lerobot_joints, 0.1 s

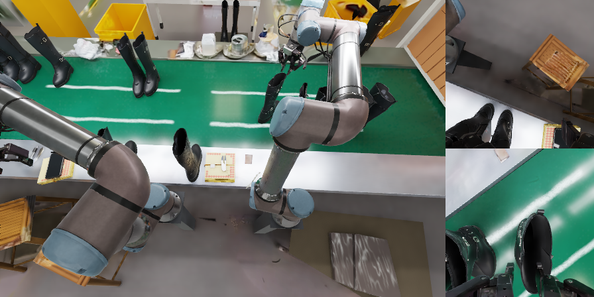R joints 80 -74 68 -85 -88 29, 633 -280 368, 4 2 -100, 62 78 4, 30. L joints 157 -103 88 -75 -90 46, 25 710 427, 0 -1 -100, -37 93 -1, 87. Camera -190 13 1007, 48 2 -88, 4 -100 1
{"right_j1.pos": 79.6, "right_j2.pos": -73.6, "right_j3.pos": 67.6, "right_j4.pos": -85.5, "right_j5.pos": -88.3, "right_j6.pos": 28.9, "right_grip.pos": 35, "left_j1.pos": 157.1, "left_j2.pos": -102.9, "left_j3.pos": 88.4, "left_j4.pos": -75.0, "left_j5.pos": -89.6, "left_j6.pos": 45.9, "left_grip.pos": 99}

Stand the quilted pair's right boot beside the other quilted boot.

{"right_j1.pos": 79.0, "right_j2.pos": -73.0, "right_j3.pos": 66.7, "right_j4.pos": -85.2, "right_j5.pos": -88.0, "right_j6.pos": 28.9, "right_grip.pos": 34, "left_j1.pos": 157.1, "left_j2.pos": -102.9, "left_j3.pos": 88.4, "left_j4.pos": -75.0, "left_j5.pos": -89.6, "left_j6.pos": 45.9, "left_grip.pos": 99}
